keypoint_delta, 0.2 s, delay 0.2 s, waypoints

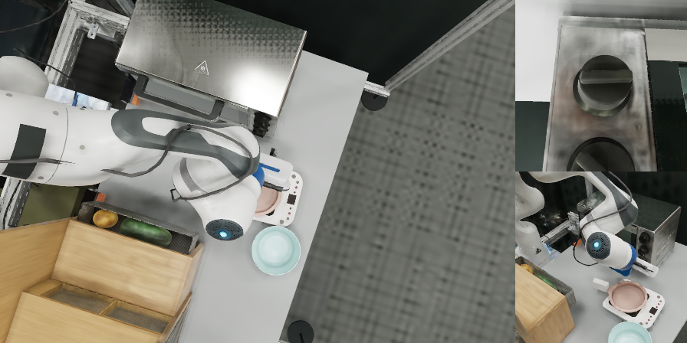R -6 830 93, 19 75 63, -94 -3 33, 79. Camera 941, 0 100 4, 100 0 0

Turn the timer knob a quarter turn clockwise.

R493480488502503496494502498
